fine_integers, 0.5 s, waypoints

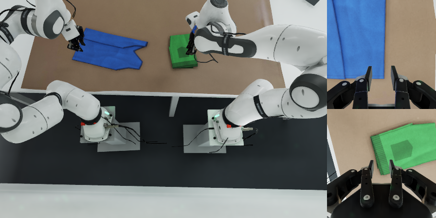R 325 -141 164, 3 21 -98, 99 -12 0, 36. L 324 445 174, 0 0 -100, -97 22 0, 36. Camera -266 -4 1055, 27 -1 -96, 2 -100 1
32454,-14091,16390,-22424,-19820,-2376,3622,32352,44483,17412,-19559,24554,-23,3624

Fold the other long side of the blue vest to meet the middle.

32440,-14081,16387,-22421,-19819,-2374,3658,30666,38930,5562,-19946,25201,1614,3658
